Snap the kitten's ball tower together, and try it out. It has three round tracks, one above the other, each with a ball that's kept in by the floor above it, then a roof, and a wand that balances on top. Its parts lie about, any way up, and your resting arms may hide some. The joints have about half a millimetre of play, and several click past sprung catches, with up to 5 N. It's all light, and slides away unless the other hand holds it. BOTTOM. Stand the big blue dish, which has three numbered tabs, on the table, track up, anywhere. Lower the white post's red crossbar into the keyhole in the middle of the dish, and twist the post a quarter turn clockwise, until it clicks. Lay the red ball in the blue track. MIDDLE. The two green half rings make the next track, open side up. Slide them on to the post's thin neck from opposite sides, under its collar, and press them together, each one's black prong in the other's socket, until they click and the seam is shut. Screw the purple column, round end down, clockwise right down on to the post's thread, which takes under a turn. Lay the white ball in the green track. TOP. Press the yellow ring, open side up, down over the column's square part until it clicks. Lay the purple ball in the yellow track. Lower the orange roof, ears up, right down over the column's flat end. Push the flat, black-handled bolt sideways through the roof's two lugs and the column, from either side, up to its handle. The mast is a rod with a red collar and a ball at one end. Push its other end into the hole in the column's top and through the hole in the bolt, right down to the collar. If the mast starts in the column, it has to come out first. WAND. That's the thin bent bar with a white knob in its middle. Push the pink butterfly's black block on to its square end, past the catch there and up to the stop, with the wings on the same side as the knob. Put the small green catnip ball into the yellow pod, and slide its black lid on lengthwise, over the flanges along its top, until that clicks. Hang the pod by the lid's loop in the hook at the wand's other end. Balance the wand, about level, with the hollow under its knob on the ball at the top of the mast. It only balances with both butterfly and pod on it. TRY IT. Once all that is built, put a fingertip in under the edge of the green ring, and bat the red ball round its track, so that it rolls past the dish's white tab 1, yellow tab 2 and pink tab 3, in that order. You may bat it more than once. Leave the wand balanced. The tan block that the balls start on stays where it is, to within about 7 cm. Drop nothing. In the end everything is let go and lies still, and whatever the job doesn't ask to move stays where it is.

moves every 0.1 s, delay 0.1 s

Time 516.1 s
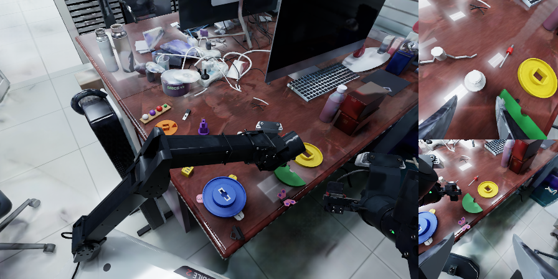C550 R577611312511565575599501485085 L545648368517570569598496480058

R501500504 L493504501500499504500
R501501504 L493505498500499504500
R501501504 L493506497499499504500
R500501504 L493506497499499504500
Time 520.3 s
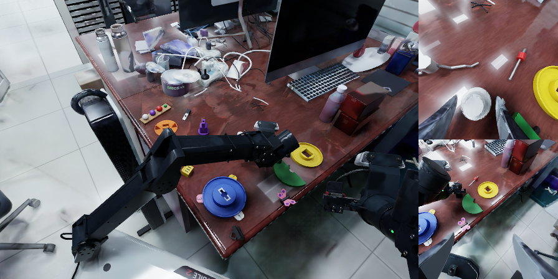C550 R578611312511565575599500485085 L545656376515569570598499480058

R500500502 L498506498
R500501502 L498506498
R500500502 L498506498
R500500502 L499505498
R500500502 L499505499
R500500502 L499504499
R500500502 L499504499
R500500502 L498504499
L498504499
L499504499
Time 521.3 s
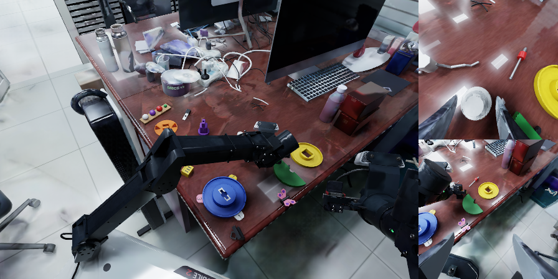C550 R577611313511564576599500486085 L545656376515569570598499480058

L499504499
L498504499
L498504499
L499504499
L499504499
L499504499
L498504499
L498504499
L498504499
L499503499
L499503499
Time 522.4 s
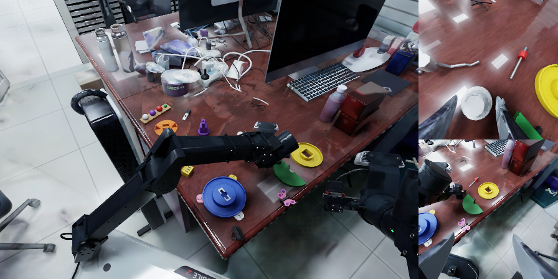C550 R577611313511564576599500486085 L545656376515570570598499480058

L499503499
L499503499
L499503499
L499503499
L499503499
L499502500
L499502500
L499502500
L499502500
L499502500
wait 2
L500500500500499500460
L500500500500500500460
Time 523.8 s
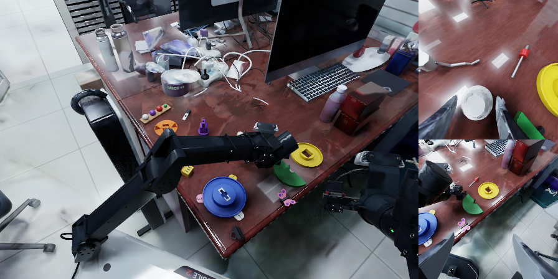C550 R577611313511564576599500486085 L545657376514570570598500480045

L499500500500500500460
L499500500500500500460
L500500500500500500460
L499500500500500500460
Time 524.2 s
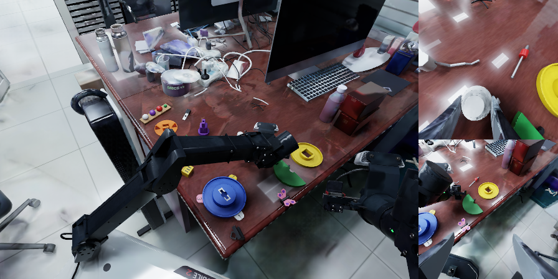C550 R577611313511564576599500486085 L545657376514570570598499480043

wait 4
R488507502504491501500 L497486497
R477514503507482502500 L495471494
R463519505509477502460 L488460485499502500490
R457520506511476502460 L484454479500505498490
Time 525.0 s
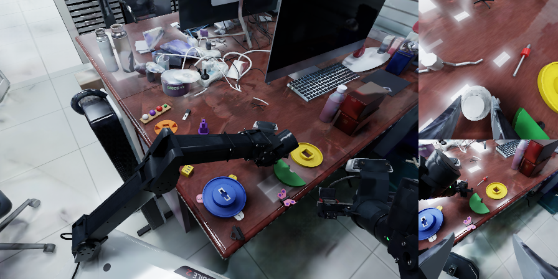C550 R570617313496560580600503503072 L542651374513572568598501479043

R450524507512476502460 L476462467499512499490
R447527508512475503471 L471471460498518500490
R444530509513474503484 L469481454498524499490
R442530510513474503495 L468486452499527497490
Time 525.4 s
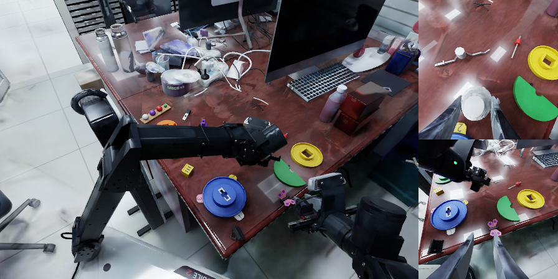C550 R550630315467549580593506535025 L529640359525575561592501461043

R444530510513476503500 L469496452500528497490
R448529511513478504500 L471502454501529497490
R457526510512482503500 L477511459502527496490
R464522510511485503500 L481515464503525496490
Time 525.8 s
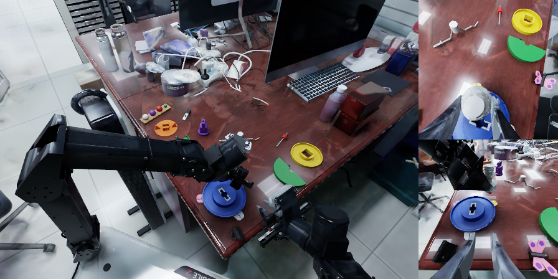C550 R531645318442540571579505561025 L514643341545576547573499432043

R473521511509490502500 L489521474503520495490
R478523511507494502500 L495524482503516495490
R486514509505497501500 L502513492503509496490
R492506508504500500500 L505499499502504496490
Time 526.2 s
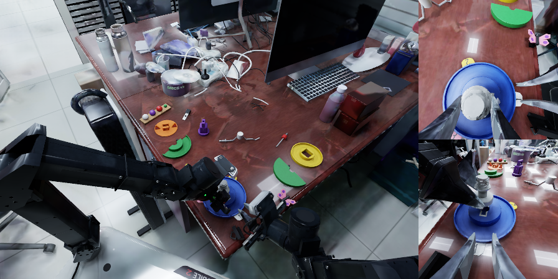C550 R522655321434534567572502569025 L509652334556573539559499419043

R497503506 L505496500
R500507503 L504496500
R501507502 L504496500
R501507501 L504497500
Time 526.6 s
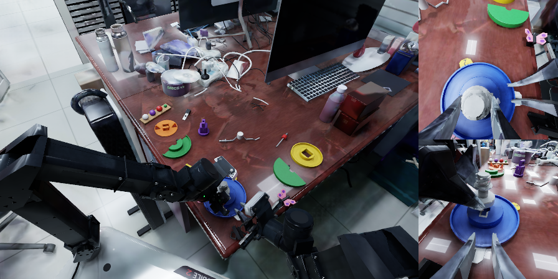C550 R521657323434532568572500569025 L509652333557573538558498418043

R501510500 L504497500
R501513498 L504497500
R502513497497501500500 L503497500
R502512496495501500500 L503497500
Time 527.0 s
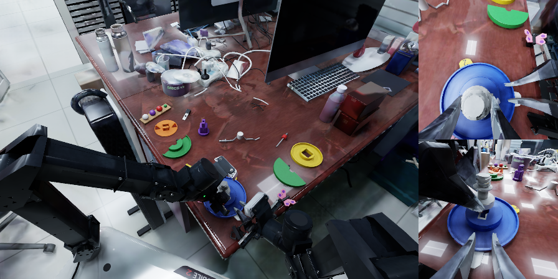C550 R520657324434528569572497570025 L509652333557573539558498418043

R502512496494501499500 L503497500
R503513496493502499500 L503497500
R502513496493502499500 L503497500
R503513496493502499500 L503497500
R502513496493502499500 L503497500
R502512496493502499500 L503498500
